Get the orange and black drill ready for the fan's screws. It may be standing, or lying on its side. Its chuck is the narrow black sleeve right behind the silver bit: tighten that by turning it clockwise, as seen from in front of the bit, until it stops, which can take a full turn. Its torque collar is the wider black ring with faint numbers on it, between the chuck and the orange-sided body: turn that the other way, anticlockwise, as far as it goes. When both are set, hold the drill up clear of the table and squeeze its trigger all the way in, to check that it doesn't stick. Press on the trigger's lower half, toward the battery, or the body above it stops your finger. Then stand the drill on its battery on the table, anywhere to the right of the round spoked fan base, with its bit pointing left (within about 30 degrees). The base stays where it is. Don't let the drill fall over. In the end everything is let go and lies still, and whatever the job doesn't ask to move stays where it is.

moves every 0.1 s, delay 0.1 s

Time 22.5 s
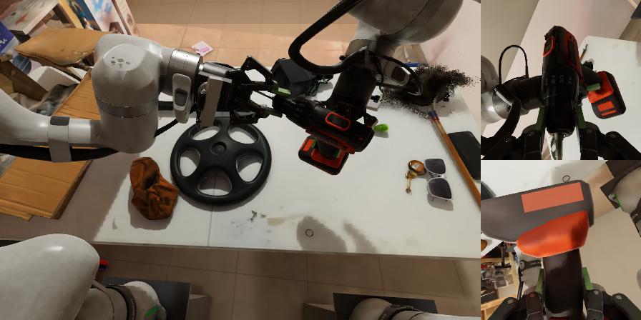C561 R545614318463562431574475438046e577515262 L521590334596525485471583452039e369545276

R496494499 L496498503
R501499498 L500504502
L501504503
L499503503
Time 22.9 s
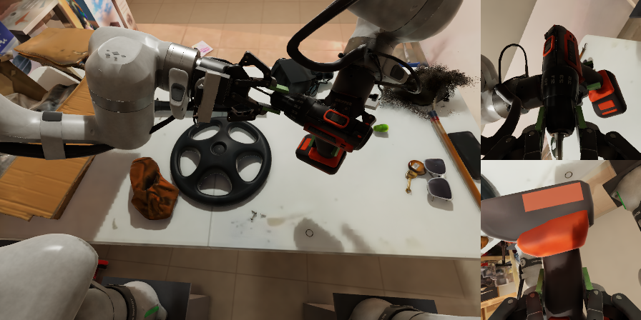C561 R543613318462562431575476438046e577514262 L520589334595527485469583452039e370542274

R499498501 L498502503
L498502503
L498503502
L498503502
L498503502
L498503502500499501531
L498503502500499502531
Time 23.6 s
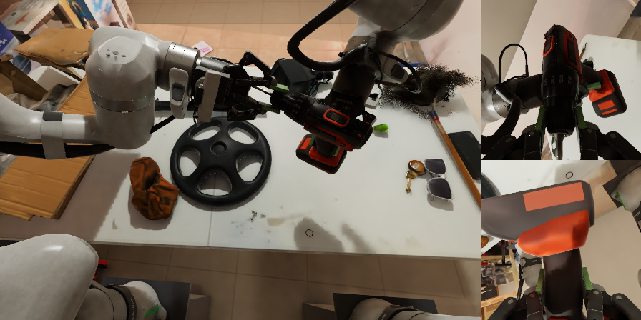C561 R543613318462562431575477438046e577514262 L520589334595526485470583452039e370542274

L499503502499499502531
R503503501 L499501500499500502523e493513505
R504504500 L499499500493500505514e497506503
R502503500 L499499500486500509505
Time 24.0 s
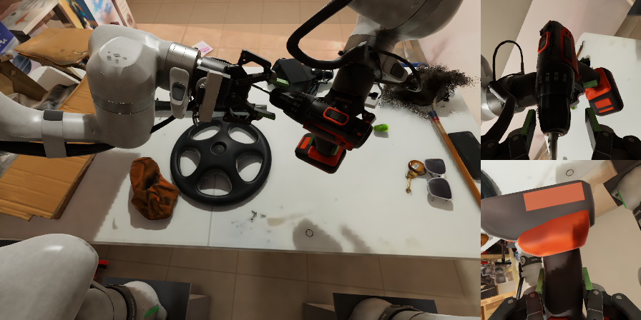C561 R543612318462561431575477438046e577514261 L520590334595529485468580450067e371541274

L500501500485500512500
L502498501485500513500e524471495
L501498500484500511500e520480498
L499500500484501511500
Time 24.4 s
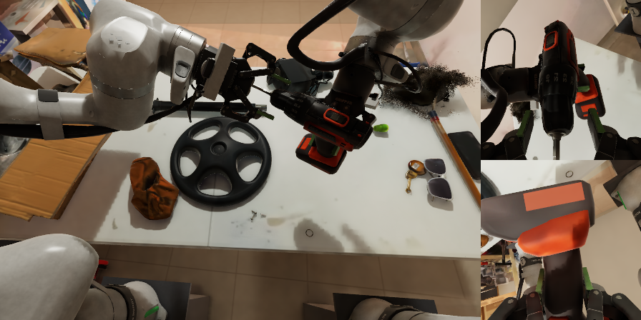C561 R543612318462562431575477438046e577514261 L520589334589539478457561434070e377534273

L499501501485501512500
L501500501485500512500
L501500501484500511500
L500500501484500511500
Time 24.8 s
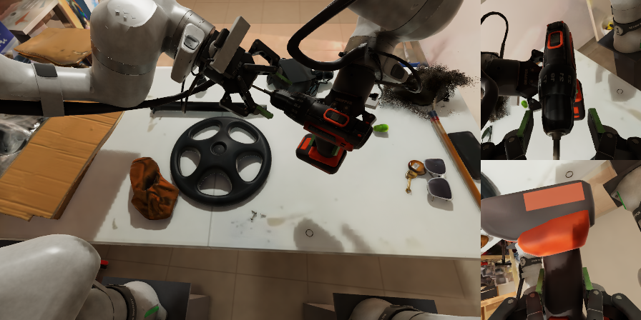C561 R543613318462562431575477438046e577514262 L520590334582547468449537423070e385528273

L500500501484500512500
L501500501485500512500
L500500500485501511500
L500499501484501511500
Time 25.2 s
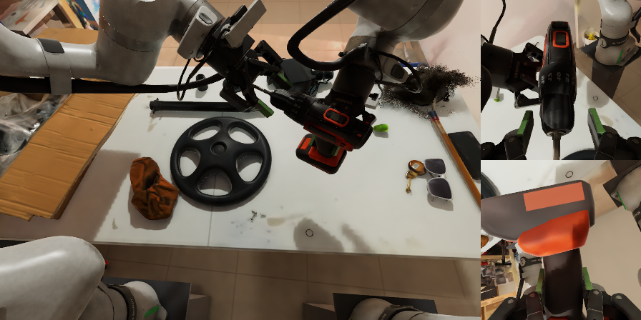C561 R543613318462562431575477438046e577514262 L520590333574551456445510417070e394524276

L500499501484500511500
L500500501485500512500
L500501500485501512500e512508519
L499500501484501512500e510512522
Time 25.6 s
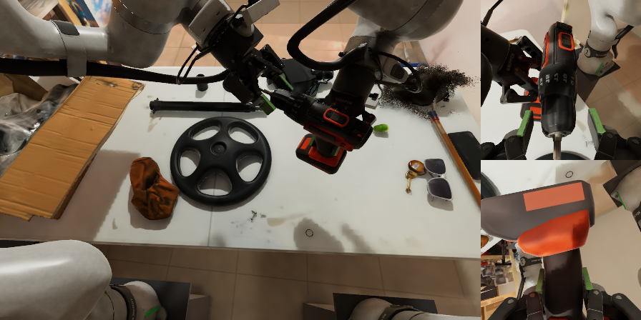C561 R543613318462562431575477438046e577514262 L520590333566550444445482418070e401525281

L500499502484500511500
L499500502485500511500
L500499501485501512500
L500499501484501512500
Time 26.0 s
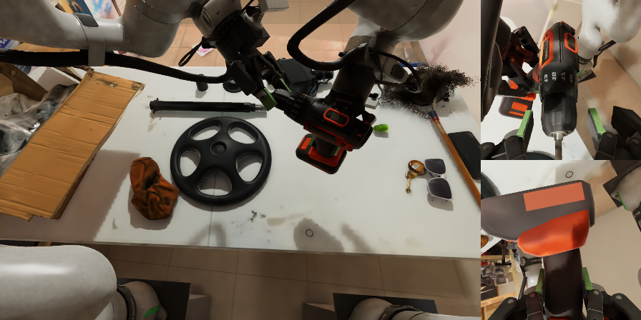C561 R543613318462562431575477438046e577514262 L520590333559546433450455426070e405530289

L500499501484501511500
L499499501485501511500
L499499501485501512500
L500499502485500512500
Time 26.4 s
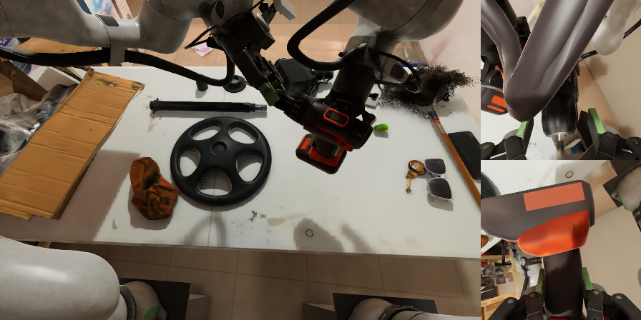C561 R543613318462562431575477438046e577514262 L520590332551537423459432440070e409536297

L500499501485500511500e504522519
L499498501484500511500e501524518
L499499501484501511500
L500499501485501511500
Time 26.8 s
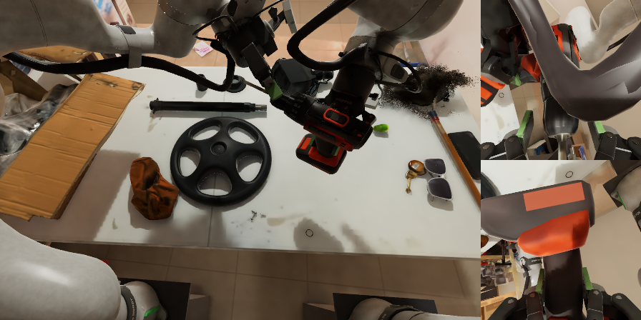C561 R543613318462562431575477438046e577514262 L520590332546526415471414458070e411544304

L501497501490500508500
L500497502494500505500e499512507
L498498502498500503460e494510505
L499499500499500501460
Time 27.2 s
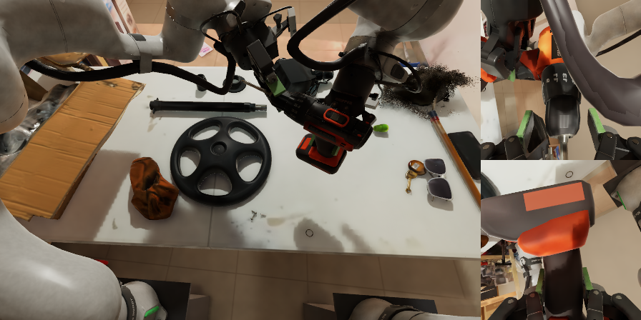C561 R543613318462562431575477438046e577514262 L520589333543518412479407470068e413549308

L500499500500500501460
L500498499501500502460
L500499500501500502460
L500500500501500501460
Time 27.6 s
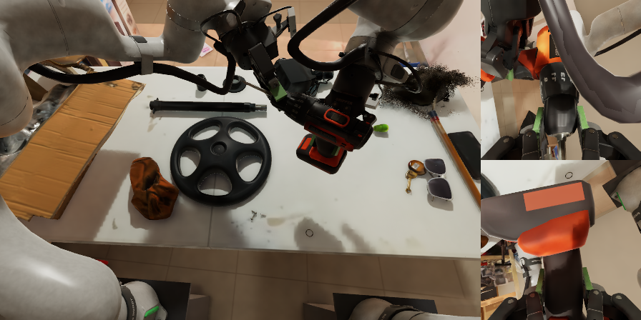C561 R544613318462562431575477438046e577514262 L520589333543518412479407471042e412551308

L500501500500500501460
L500501500500500501460
L500502500507500496490
L500502500514500491490
